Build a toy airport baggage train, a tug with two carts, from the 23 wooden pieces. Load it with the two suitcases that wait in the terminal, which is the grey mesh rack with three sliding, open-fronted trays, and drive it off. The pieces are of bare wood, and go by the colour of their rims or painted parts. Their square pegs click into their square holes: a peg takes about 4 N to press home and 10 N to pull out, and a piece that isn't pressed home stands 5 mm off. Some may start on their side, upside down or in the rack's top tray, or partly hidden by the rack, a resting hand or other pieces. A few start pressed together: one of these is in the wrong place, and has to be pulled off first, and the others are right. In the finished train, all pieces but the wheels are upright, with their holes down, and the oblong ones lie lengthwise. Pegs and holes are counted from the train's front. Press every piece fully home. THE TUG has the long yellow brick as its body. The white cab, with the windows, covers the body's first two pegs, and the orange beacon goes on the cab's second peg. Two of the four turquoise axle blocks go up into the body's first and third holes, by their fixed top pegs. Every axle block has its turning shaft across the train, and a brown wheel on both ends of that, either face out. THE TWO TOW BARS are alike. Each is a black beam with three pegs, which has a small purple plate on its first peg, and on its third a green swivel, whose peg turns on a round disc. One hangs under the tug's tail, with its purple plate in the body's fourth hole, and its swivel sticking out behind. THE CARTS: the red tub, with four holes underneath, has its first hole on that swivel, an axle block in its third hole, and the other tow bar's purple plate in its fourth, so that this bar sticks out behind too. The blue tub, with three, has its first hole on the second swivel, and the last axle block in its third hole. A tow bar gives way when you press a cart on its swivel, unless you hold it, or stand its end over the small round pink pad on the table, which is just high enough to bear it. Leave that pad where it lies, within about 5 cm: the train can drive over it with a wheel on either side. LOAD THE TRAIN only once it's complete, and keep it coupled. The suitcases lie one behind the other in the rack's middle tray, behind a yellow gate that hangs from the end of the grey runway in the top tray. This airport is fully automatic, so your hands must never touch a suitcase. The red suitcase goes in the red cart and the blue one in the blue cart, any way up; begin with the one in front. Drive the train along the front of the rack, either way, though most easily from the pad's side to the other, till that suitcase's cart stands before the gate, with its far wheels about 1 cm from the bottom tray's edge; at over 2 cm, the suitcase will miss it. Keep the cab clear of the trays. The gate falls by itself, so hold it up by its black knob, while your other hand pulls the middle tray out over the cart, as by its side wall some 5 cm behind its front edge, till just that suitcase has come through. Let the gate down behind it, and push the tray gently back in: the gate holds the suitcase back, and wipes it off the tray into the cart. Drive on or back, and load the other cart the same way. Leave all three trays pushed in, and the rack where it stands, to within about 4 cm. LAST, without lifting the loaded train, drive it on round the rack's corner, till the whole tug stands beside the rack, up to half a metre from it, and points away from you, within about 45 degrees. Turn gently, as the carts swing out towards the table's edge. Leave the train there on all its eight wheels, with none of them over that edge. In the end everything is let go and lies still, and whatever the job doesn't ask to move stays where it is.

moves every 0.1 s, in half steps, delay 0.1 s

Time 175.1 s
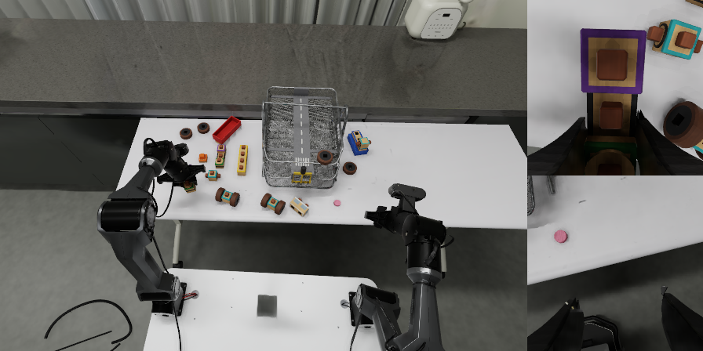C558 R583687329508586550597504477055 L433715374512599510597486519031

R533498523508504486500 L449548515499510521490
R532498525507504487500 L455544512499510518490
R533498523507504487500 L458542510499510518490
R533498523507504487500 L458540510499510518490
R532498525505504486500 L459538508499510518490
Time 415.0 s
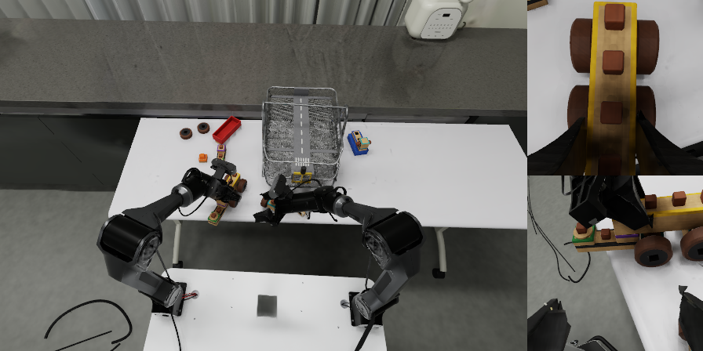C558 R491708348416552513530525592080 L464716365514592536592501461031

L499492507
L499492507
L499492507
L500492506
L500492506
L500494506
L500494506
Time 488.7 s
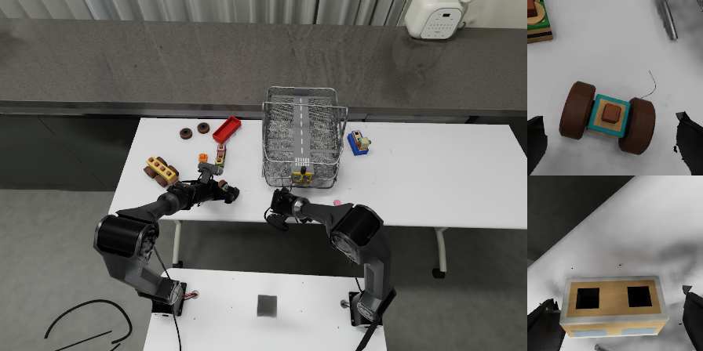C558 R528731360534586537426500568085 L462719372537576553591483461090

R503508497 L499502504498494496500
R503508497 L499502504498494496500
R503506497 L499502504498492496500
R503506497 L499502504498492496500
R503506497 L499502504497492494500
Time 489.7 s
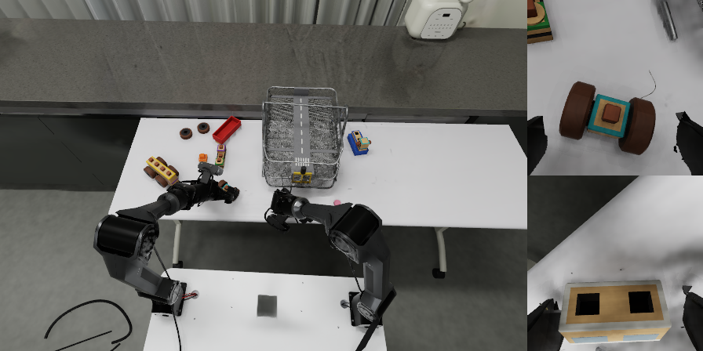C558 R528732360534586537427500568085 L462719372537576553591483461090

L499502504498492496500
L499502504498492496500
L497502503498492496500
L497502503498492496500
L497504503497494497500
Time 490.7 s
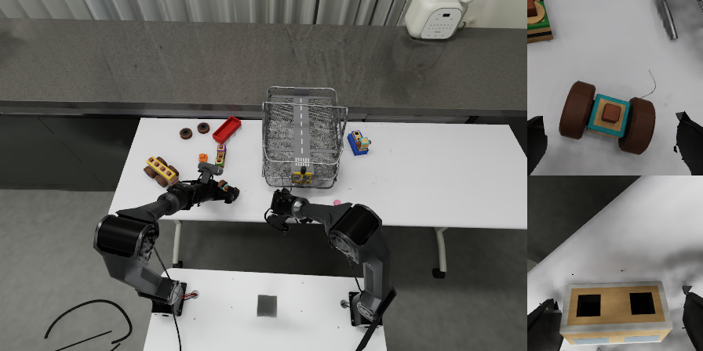C558 R528732360534586537427500569085 L462719372537576553591483461090

L497502503498492496500
L499504504497494497500
L497504503497494497500
R500500500500500500464 L497504503498492496500
R500500500500500500464 L499502504498492496500
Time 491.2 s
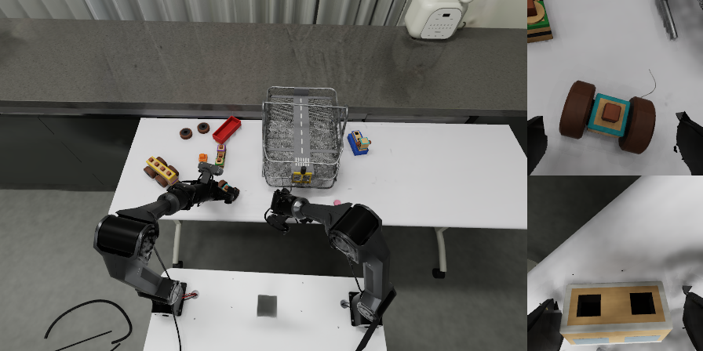C558 R528732360534586537427500569079 L462719372537576553590483461090

R500500500500500500478 L499502504498492496500
R500500500500500500488 L497504503497492497500
R500500500500500500488 L497504503497494497500
R500500500500500500488 L497504503497492497500
L497502503498494496500
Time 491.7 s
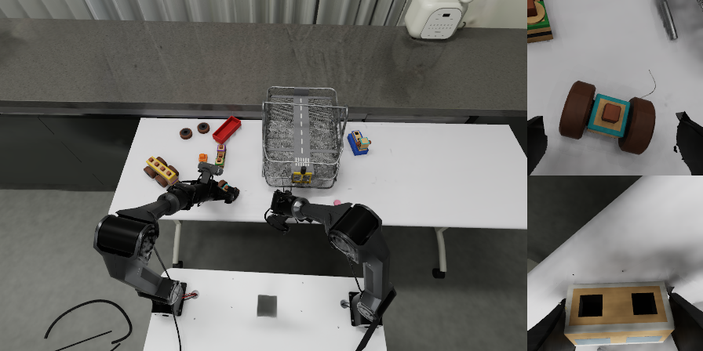C558 R528732360535586537427500569063 L462719372537576553591483461090

L497502503498494496500
L499502504498494496500
L499502504498492496500
L499502504497492494500
L497502503497492494500
L499502504498492496500
L499502504498494496500
L499502504498492496500
L497502503498492496500
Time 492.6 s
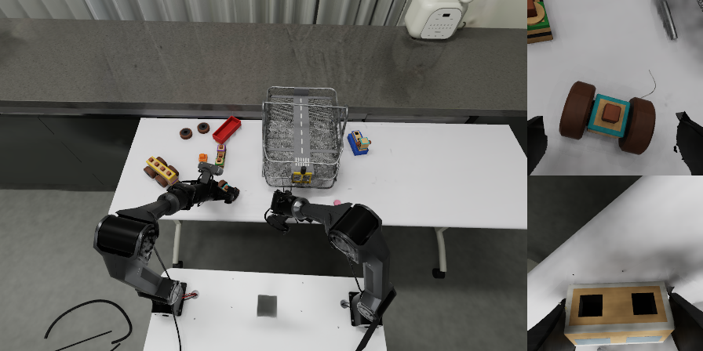C558 R528732360535586537427500569063 L462718372537576553590483461090

L497504503496492496500
L497504503496492496500
L497504503498492496500
L499502504498494496500
L499502504498494496500
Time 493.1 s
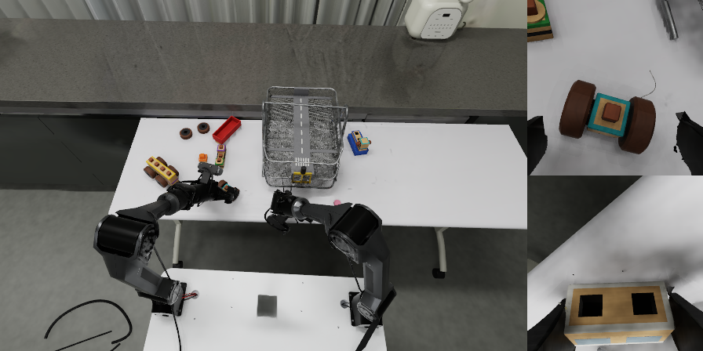C558 R528732360535586537427500569063 L462719372537576553591483461090

L500502503497492497500
L499504501497494497500
L497502503498494496500
L499502504498494496500
L499502504498494496500
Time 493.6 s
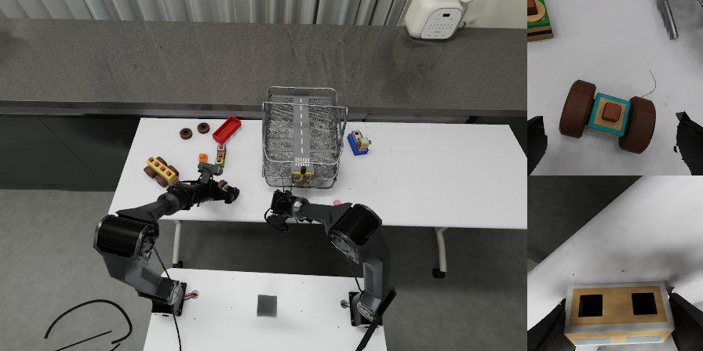C558 R528732360535586537427500569063 L462719372537576553591483461090

L499502504498492496500
L499502504498492496500
L499502504498494496500
L499502504498494496500
L499502504498492496500
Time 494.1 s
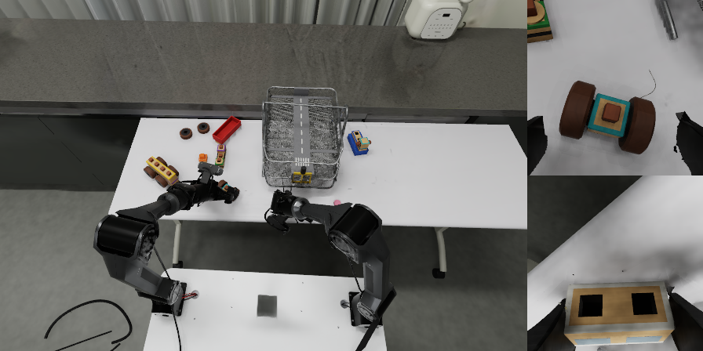C558 R528732360535586537427500569063 L462719372537576553590483461090

R500486500 L486486517506486497461
R500472500 L472470532514482500461
R497454497500502503490 L452450545523474502476
R490438499 L429436557530466506495
R479444496502506516490 L418434552527462509500
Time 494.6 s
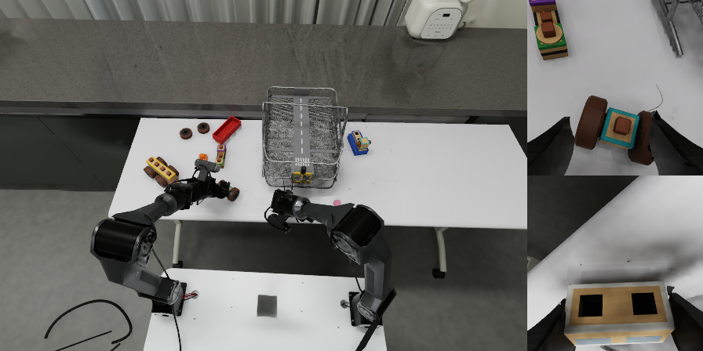C558 R529729359535587535428501570063 L458714375533572561593488464052

R470456494501510523490 L416440539521462509500
R466470492501510525490 L426450529516466507500
R459470491502512530490 L425456515510466507500
R452468490502516535490 L422458503506466508500
R455472495504514531490 L434468500502472507500
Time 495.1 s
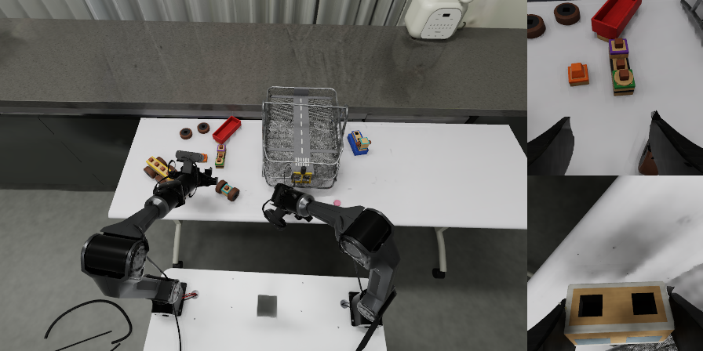C558 R525723357528591532434493575063 L444702382513563576599499483052

R445468494504516537490 L440478490497474506500
R455474498505510530490 L460488487492484500500
R445468497505512535490 L460484478489484497500
R435460496504516542490 L472482468487490493500
R426452493504520551490 L482478461486494489500
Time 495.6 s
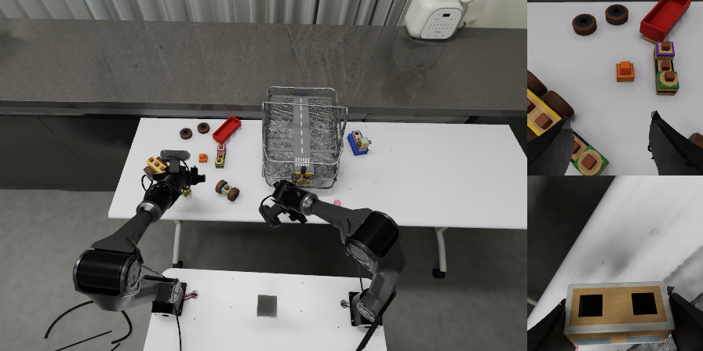C558 R519719354516594529445485582063 L432698378498566575600505498052

R419444492504520554490 L510474460487504482500
R418440494503520555490 L527470463491512478500
R416434492501522557490 L552460469498522473500
R415430494503522558490 L564452476505528469500
R421428499501524557490 L573440484512532467500
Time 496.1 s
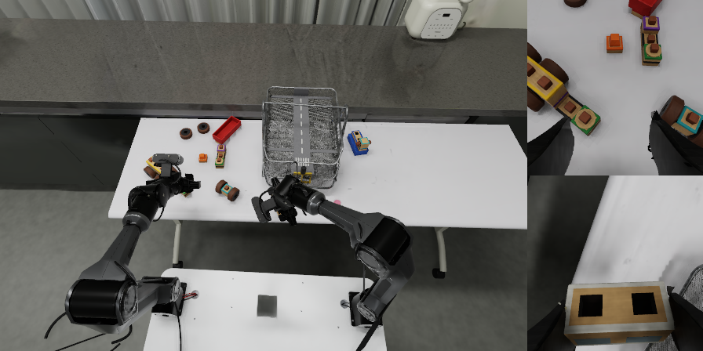C558 R509712351495597526465474590063 L434692366510574567600495492052

R425426503500526555490 L575430488518532467500
R438432510498530551490 L569424494523530470500
R451438517494534547490 L565422498526528470500
R459450519498528537490 L547442506521518475500
R462450522498528537490 L544440506521516475500
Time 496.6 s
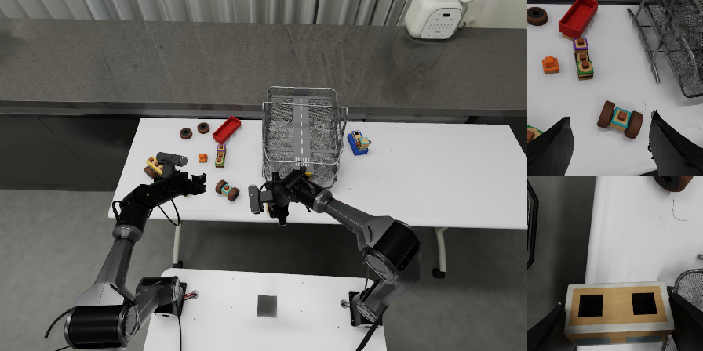C558 R502704350478595523488474596063 L448680361537562569592482466052

R464446521494532538490 L545432505525516474500
R465450519497526535490 L538442506519512477500
R465444519495530537490 L534442508519512477500
R464440521492532540490 L531442508518510476500
R464434524490538543490 L524454509514508477500
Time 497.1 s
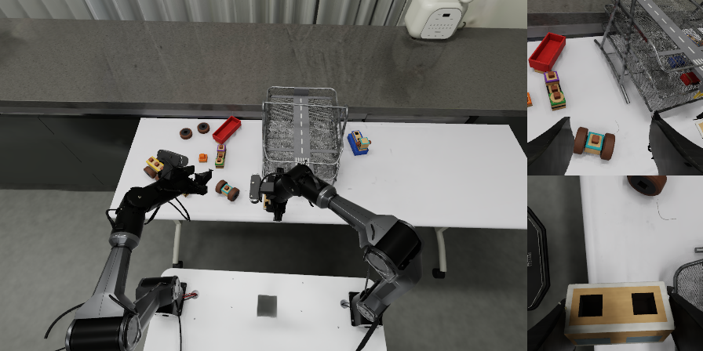C558 R501701351472594521508481598063 L454670359550549571586481453052

R462430525488540544490 L517468511507502481500
R462426525487540546490 L512480514501500482500
R462424525486540547490 L509486517500498483500
R462422525487540548490 L509488517498498484500
R462418525487538548490 L507488515497498483500
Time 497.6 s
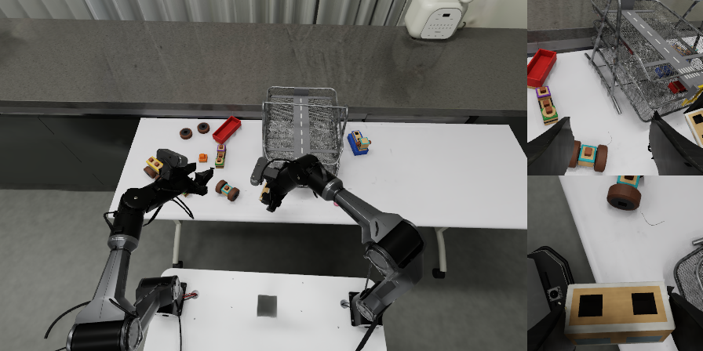C558 R499694354461590518535497594063 L456666359553544572584482448052

R464414526487538548490 L507488515497496483500
R465410525486538550490 L507490515497496483500
R465408525486538550490 L507490515497496483500
R467404526484538551490 L506490517498496484500
R454406528481534551490 L506490517498496484500
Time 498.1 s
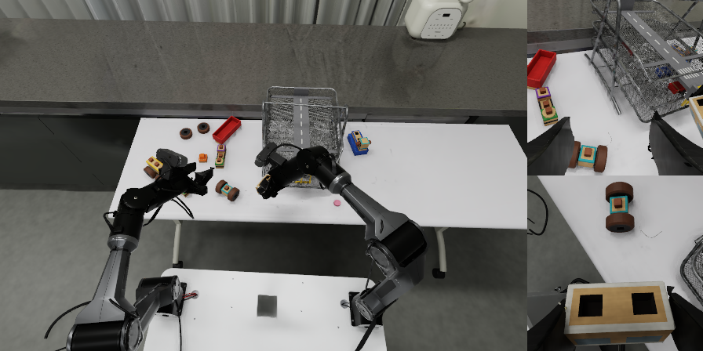C558 R498686356449584516555518581063 L456666359554544572584482448052

R444408530481532551490 L506490517497496483500
R420420529477526553490 L505490518497496483500
R402434531474522553490 L506490517497496483500
R419444525484516543490 L506490517497496483500
R416444522481514543490 L506490517497496483500
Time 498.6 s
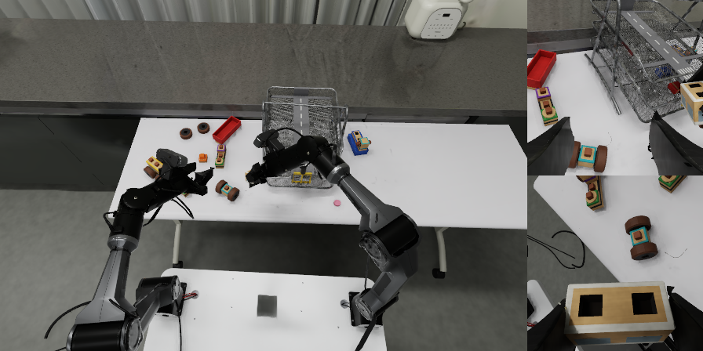C558 R489678360435575512562543565063 L456666359554544572584482448052

R409438523478516546490 L506490517497496483500
R396430525473516552490 L506490517497496483500
R397430521472516553490 L506490517497496483500
R420432515480514544490 L506490517498496484500
R430430510483512541490 L506490517498498484500
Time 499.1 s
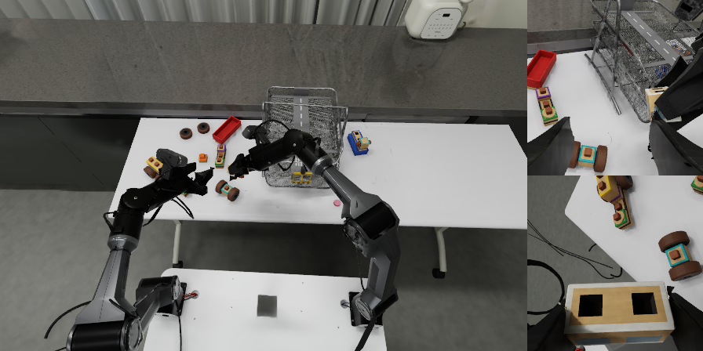C558 R475678364425566505559564550063 L456666359554544572584482448052

R434426512485512539490 L506492517498498484500
R437424511487512540490 L507492515497498486500
R444424510488510538490 L506494514497498486500
R455424507492510534490 L506496514495498487500
R461424507494510533490 L506498514495498487500
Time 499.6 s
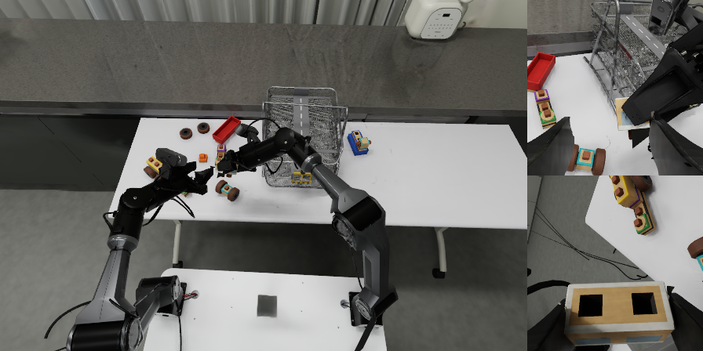C558 R467679365419559500554574539063 L456665359554543572584481448052

R460422504494510533490 L506496514495498487500
R458420504495508534490 L506498514495498487500
R458422504494508533490 L505498515495498487500
R459420505494510533490 L505498515495498487500
R466420504495508531490 L506498514495498487500
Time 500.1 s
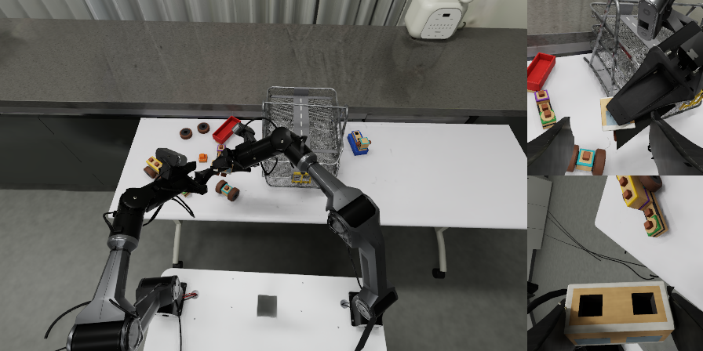C558 R463679366417555498552579533063 L456665359554543573584482448052

R472420501499508530490 L506498514495498487500
R476420502502508527490 L506498514495498487500
R477420501503508525490 L506498514495498487500
R479420502503508525490 L506498514495498487500
R480422500505506527490 L505498515495498487500
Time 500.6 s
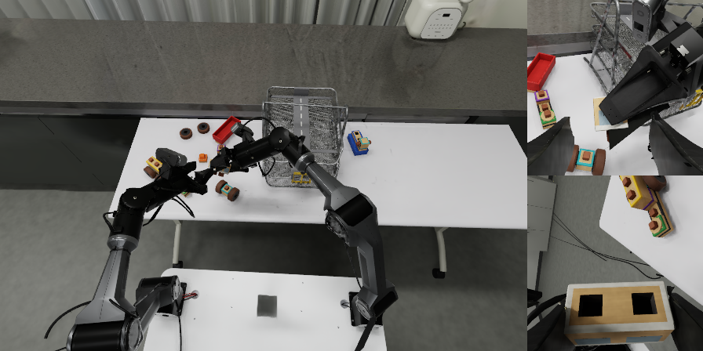C558 R462679366416554497551581530063 L456665359554543573584482448052

R480422500505506527490 L505498515495498487500
R480424500505506527490 L506498514495498487500
R480424500503506525490 L506498514495498487500
R480424500503506525490 L506498514495498487500
R480424500503508525490 L506498514495498487500
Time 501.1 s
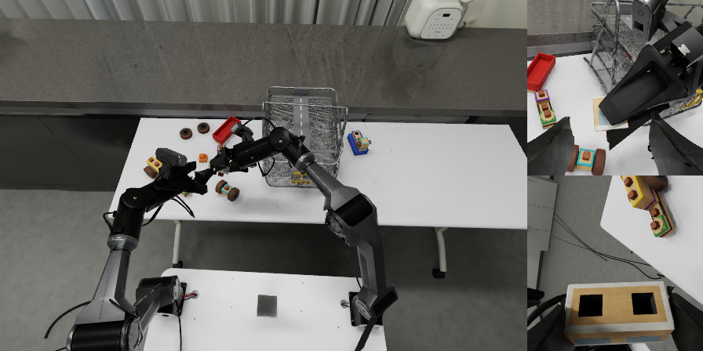C558 R462678366415553497550581530063 L456665359554543573584482448052

R480424500503508525490 L505498515495498487500
R480424500503506525490 L505498515495496487500
R482424502503508525490 L505498513497498489500
R480424500503508525490 L503496511497498489500
R480424500503506525490 L503496511498498490500
R480424500503506525490 L504498510497498492500
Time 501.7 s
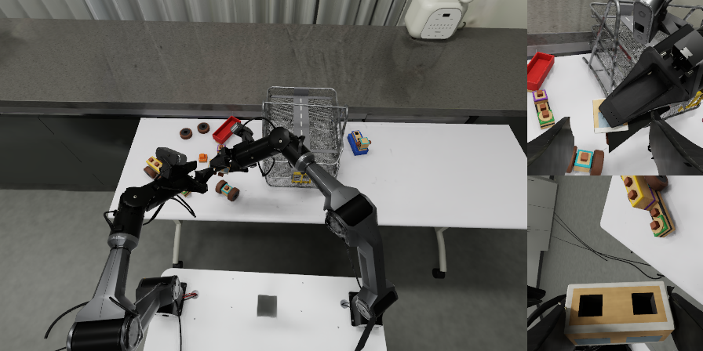C558 R462678366415553497550581530063 L456665359555542572583480449052

R480424500503508525490 L504498510497498492500
R480422500503508525490 L502498510497498492500
R480424500503506525490 L502498510497498492500
R482424502503508525490 L502498510497498492500
R482422502503508525490 L504498510497498492500
R480424500503506525490 L504498510497498492500
R480424500503506525490 L503498508497498492500
R480424500505508524490 L502498510498498493500
R480422500505506524490 L502498510498498493500
R480422500503508525490 L502498510498498493500
R482422502503508525490 L502498510497498492500
R482424502503506525490 L502498510497498492500
R482424502505506524490 L503498508498498493500
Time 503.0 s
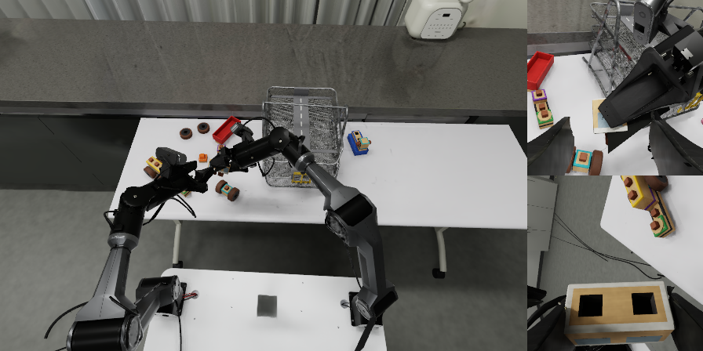C558 R462678366415553497550581530063 L456665360555542572583479449052

R480424500505506524490 L504496507498498493500
R480424500503506525490 L502498507498498493500
R482424499503506525490 L502498507498498493500
R482424499505506524490 L502496507500498494500
R480424498505506524490 L502498507500498494500
R482424499503506525490 L502498507500498494500
R482424499503506525490 L500498508500498494500
R482424499505508524490 L500498508
R482424499505506524490 L500498508
R482424499503506525490 L502500507
R482424502503508525490 L502500507
R482424499505506524490 L499500507
R482424499505506524490 L499500507
R482424499503506525490 L502500507
R482424502503508525490 L502500507
R482424499505506524490 L502500507
R482424499505506524490 L499500507497498494500
R482422499503508525490 L500500506497498494500
R480422500503508525490 L502500507497498494500
R482424502505506524490 L503500506
R483422500505506524490 L502500507
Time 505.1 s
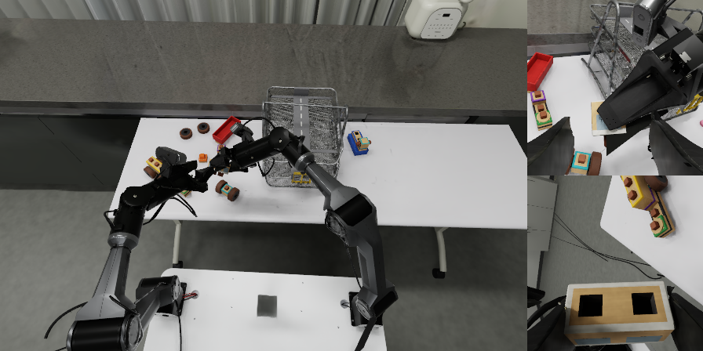C558 R461678366415553497550581530063 L457665360555542572583478449052

R483422500503508525490 L499500507
R482424499503506525490 L499500507
R482424499505506524490 L502500507
R482424499505506524490 L503500506
R482424499503506525490 L502500507
R482424499503506525490 L500500506
R482424499505506524490 L500500506
R482424499505506524490 L502500507
R482424499503506525490 L502500507
R482424499503506525490 L502500507
R482424499505506524490 L500500506
R482424499505506524490 L500500506
R482424499503506525490 L500500506
R482424499503506525490 L500500506
R482424499505506524490 L500500506
R480424498505506524490 L502498507
R480424498503506525490 L503500506
R482424499503506525490 L502500507
R482424499505506524490 L500500506
R482424499505506524490 L500500506
R482422499503506525490 L500500506
R482424499503508525490 L500500506
R482424499505506524490 L500500506
R482424499505506524490 L503500506
R482422502505508527490 L503500506
R482422502505508527490 L500500506
R480422500506506525490 L500500506
R482420502506506525490 L500500506
R482418502506508525490 L502500507
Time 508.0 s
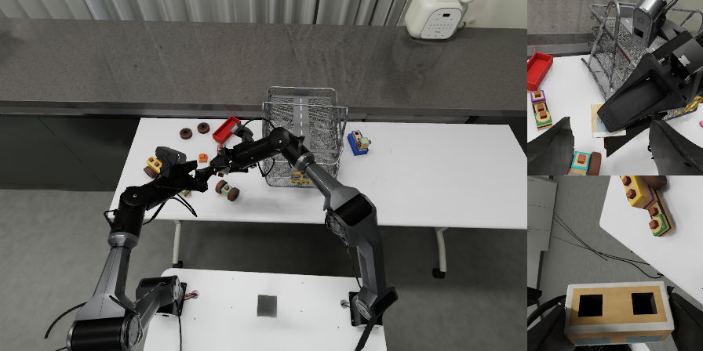C558 R462679366416553497550581530063 L457665360555542572583478449052

R482418502506508525490 L502500507
R480418500506506525490 L502500504
R482418502506508525490 L500500506
R482418502506508525490 L500500506
R482420502506508525490 L502500504
R482420502506508525490 L503500506
R482420502506508525490 L503500506
R482420502506508525490 L500500506
R482420502506508525490 L500500506
R483428500503506523490 L500500506
R487446499502502518490 L500500506
R493466499500502511490 L500500506
R494478500500500508490 L503500506
